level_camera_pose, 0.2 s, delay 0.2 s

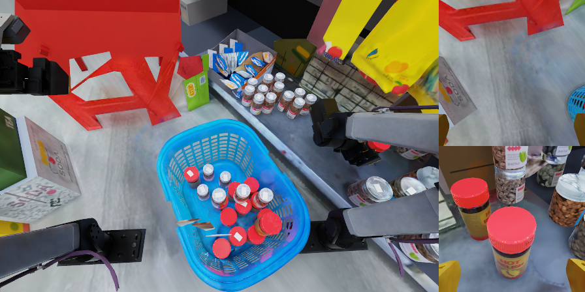R 458 460 276, 93 34 11, 12 -2 -99, 80. L -355 259 275, -2 88 47, 100 1 3, 93. Camera 694, 2 87 49, 100 -2 0
R614615319593534511512498401080 L411565319498588547600501503093

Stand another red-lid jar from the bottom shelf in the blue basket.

R622617322593534514514501401080
